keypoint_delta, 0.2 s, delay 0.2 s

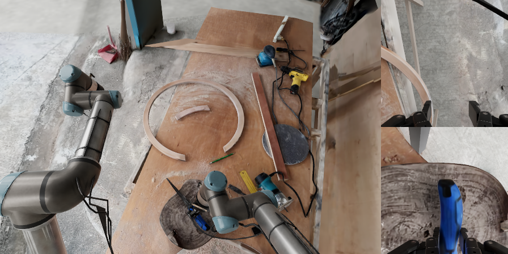R 26 1062 217, -21 96 -16, -76 -27 -60, 32. L -414 929 744, 19 94 30, -92 7 38, 57. Camera 1151, 0 84 54, 100 0 0

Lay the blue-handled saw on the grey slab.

R500505499476492481524508519 L500500500496501502504500498
